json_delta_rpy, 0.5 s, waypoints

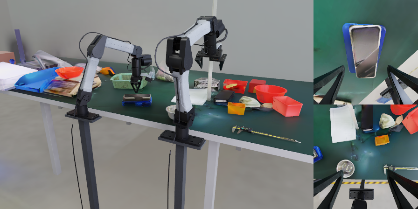R 273 -352 299, 45 3 -89, 2 -100 -2, 98. L 313 130 105, -1 0 -100, -89 -46 0, 98. Camera -938 -675 559, 83 44 -36, 46 -89 -1

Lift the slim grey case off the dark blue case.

{"left": {"position": {"x": -1.0, "y": 2.4, "z": -49.6}, "rotation": {"roll": 0.3, "pitch": 0.7, "yaw": 0.3}}}
